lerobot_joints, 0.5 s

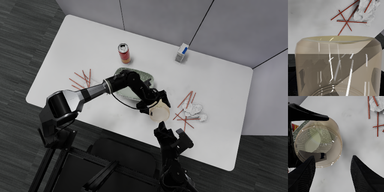R joints 65 49 -37 -42 55 112, 196 -175 234, 69 22 -69, -32 -77 -56, 46. L joints -41 121 -100 -49 62 -49, 273 -128 175, -24 -69 -68, 59 -66 46, 88. Camera 147 -100 945, 20 7 -98, 32 -95 0
{"right_j1.pos": 64.7, "right_j2.pos": 48.7, "right_j3.pos": -36.5, "right_j4.pos": -41.6, "right_j5.pos": 55.3, "right_j6.pos": 112.5, "right_grip.pos": 46, "left_j1.pos": -41.3, "left_j2.pos": 120.8, "left_j3.pos": -100.4, "left_j4.pos": -48.8, "left_j5.pos": 61.6, "left_j6.pos": -49.4, "left_grip.pos": 88}

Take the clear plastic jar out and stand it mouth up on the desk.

{"right_j1.pos": 56.5, "right_j2.pos": 55.0, "right_j3.pos": -30.2, "right_j4.pos": -46.8, "right_j5.pos": 41.0, "right_j6.pos": 116.5, "right_grip.pos": 45, "left_j1.pos": -41.2, "left_j2.pos": 120.5, "left_j3.pos": -100.2, "left_j4.pos": -48.8, "left_j5.pos": 61.6, "left_j6.pos": -49.3, "left_grip.pos": 83}
